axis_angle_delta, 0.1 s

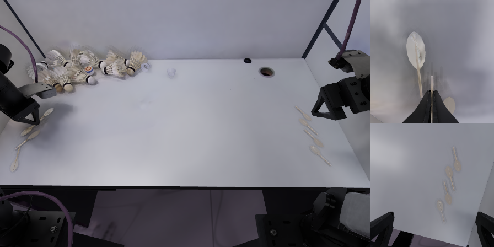R 232 -374 151, 32 10 -94, 26 -97 -1, 89. L 283 401 20, -1 -1 -100, -52 -85 2, 1. Camera -51 -51 495, 57 2 -82, 1 -100 -1

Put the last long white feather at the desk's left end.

right position: 0.0 0.0 0.0; rotation: -0.06 0.26 0.96 0.1; gripper: 9.0
left position: 0.0 0.3 -0.5; rotation: 0.32 -0.31 0.90 1.6; gripper: 0.0
